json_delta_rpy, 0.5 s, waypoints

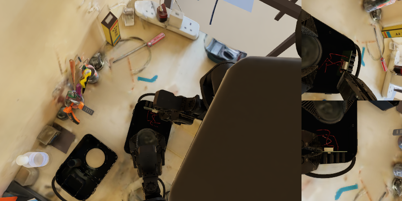R 203 -112 62, 44 12 -89, 27 -96 0, 2. L 212 -18 47, 43 -61 -66, -82 -58 0, 59. Camera 167 32 995, 9 -17 -98, -87 -50 0

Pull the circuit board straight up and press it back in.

{"right": {"position": {"x": -0.7, "y": 0.4, "z": -4.9}, "rotation": {"roll": 0.0, "pitch": 0.2, "yaw": -0.4}, "grip": 0.16}, "left": {"position": {"x": 0.6, "y": 0.3, "z": 0.0}, "rotation": {"roll": 0.1, "pitch": -0.1, "yaw": 0.0}, "grip": 0.62}}
